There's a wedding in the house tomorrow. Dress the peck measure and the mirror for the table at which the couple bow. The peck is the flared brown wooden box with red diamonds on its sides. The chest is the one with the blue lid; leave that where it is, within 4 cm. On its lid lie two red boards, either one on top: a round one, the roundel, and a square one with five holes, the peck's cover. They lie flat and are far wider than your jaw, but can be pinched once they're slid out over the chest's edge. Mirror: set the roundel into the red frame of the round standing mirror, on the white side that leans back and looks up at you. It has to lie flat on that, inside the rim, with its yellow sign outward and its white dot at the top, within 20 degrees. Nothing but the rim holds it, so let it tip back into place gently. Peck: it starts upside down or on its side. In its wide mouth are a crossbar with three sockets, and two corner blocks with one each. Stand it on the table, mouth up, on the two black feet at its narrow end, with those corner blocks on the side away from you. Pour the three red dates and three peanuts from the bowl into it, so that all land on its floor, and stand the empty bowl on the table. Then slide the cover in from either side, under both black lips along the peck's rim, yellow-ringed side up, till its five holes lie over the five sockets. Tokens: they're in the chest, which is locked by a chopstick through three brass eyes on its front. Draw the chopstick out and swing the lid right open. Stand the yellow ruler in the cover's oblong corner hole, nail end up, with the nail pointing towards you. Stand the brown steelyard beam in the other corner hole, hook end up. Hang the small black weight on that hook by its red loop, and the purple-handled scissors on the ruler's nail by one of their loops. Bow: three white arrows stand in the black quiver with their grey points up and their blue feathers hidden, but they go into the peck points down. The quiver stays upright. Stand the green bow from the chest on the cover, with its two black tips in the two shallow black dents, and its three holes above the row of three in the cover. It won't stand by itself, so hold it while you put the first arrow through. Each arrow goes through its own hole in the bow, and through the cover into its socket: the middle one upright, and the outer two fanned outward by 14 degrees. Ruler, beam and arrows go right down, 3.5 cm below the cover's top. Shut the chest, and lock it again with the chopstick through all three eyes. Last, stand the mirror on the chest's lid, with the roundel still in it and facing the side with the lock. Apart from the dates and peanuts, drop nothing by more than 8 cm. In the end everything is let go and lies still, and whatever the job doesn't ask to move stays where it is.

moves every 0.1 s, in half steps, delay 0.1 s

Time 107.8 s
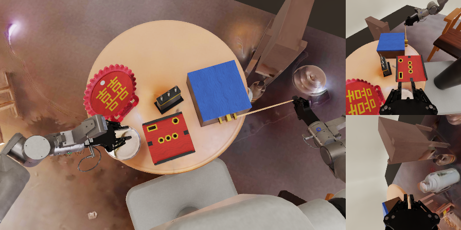C576 R613778330476550583515587452006e617683224 L466729289578558523529500404023e393648206

R495544486
R457536483
R449524483
R448516485
R437512488
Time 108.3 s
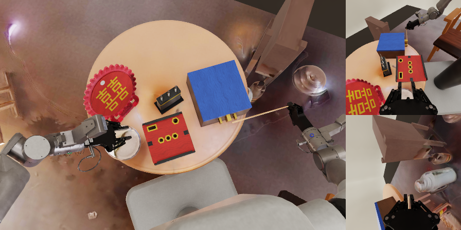C576 R608786326477551583515586452006e612686226 L466729289578558523529500404023e393648206

R436514486
R438514482
R440514483
R437514482
R450512487
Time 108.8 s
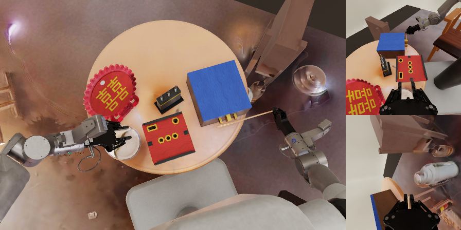C576 R594790322477550583515586452006e607689223 L466729289578558523529500404023e393648206

R458508494
R466508496e475512492
R472506495e477510492
R482506498
R488504497
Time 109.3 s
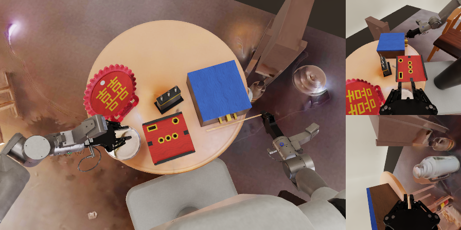C576 R585793320476550583515586452006e602691221 L466729289578558523529500404023e393648206

R490502499
R492506498
R496510501
R498512501
R498508501
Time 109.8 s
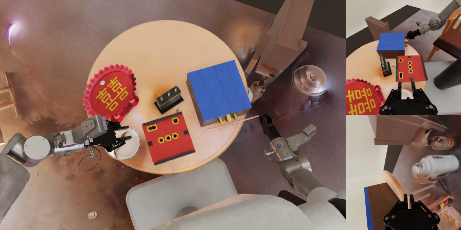C576 R584795319477550583515586452006e600692222 L466729289578558523529500404023e393648206

R498504501
hold
hold
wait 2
R498500500500500500514
R500500500500500500511
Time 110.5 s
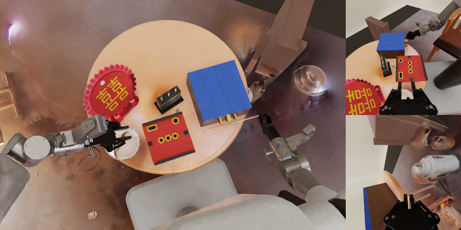C576 R583796320476550583515587452008e600693223 L466729289578558523529500404023e393648206

R500500500500500500508
hold
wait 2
R501482471503500497500
R502466445504498493500
R476470440507492481500
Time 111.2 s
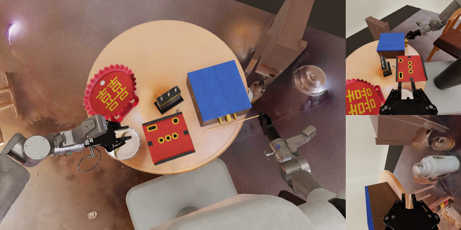C576 R583792315477549584517587454016e600691219 L466729289578558523529500404023e393648206

R451478457511486472500
R434482469514484470500
R441486473514484469500
R448488478514484469500
R453490482514484470500
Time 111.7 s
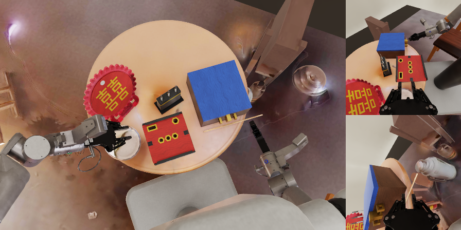C576 R572788307480545587548582469016e600689211 L466729289578558523529500404023e393648206

R456490485514484469484
R460492486514484469484
R466496487512486468493
R469498490512486468500
R471496493514484469500
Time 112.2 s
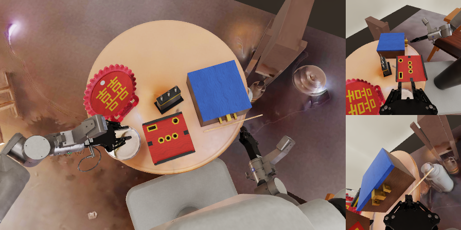C576 R563786304480540589573567487000e597690211 L466729289578558523529500404023e393648206

R475496494513484466500e484508504
R477498494513486466500e484508504
R480498497514486469500
R480500497512484468500
R482498498513486466500
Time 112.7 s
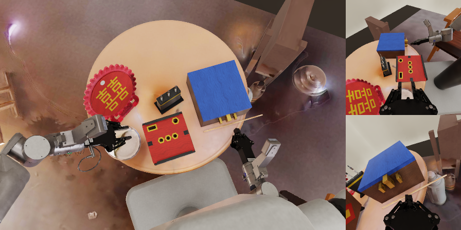C576 R557785303478535591591542506000e594692213 L466729289578558523529500404023e393648206

R484496498513486466500
R484498496512484468500
R484496496512484468500
R486496497513484466500
R483496510509486471500
